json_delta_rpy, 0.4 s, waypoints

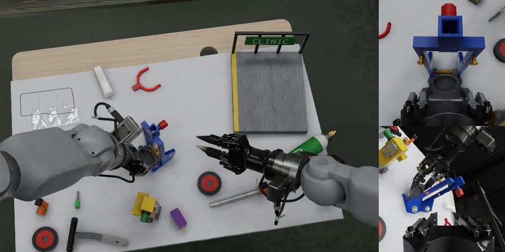R 482 -52 133, 52 79 -34, 58 -3 82, 25. L 491 92 37, 18 -30 -94, -85 -53 1, 53. Camera 107 29 1270, 35 -5 -94, -14 -99 0

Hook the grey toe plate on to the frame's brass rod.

{"right": {"position": {"x": -5.8, "y": 28.6, "z": -19.4}, "rotation": {"roll": 14.7, "pitch": 15.3, "yaw": -13.1}, "grip": 0.28}, "left": {"position": {"x": -0.2, "y": -0.2, "z": 0.0}, "grip": 0.14}}
